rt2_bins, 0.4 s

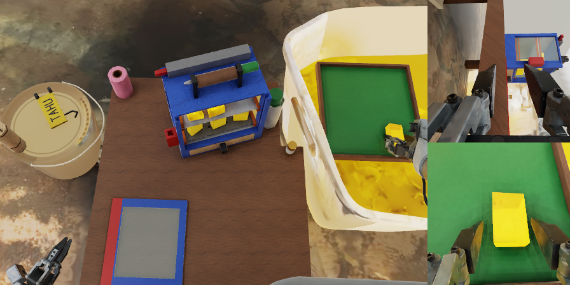R 523 -389 59, 67 1 -74, 0 -100 0, 52. L 226 455 3, 89 -45 0, 0 0 100, 29. Camera 94 79 969, 40 1 -92, 4 -100 0

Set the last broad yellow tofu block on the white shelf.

0 129 128 126 128 128 128 141 128 128 128 128 128 128 180
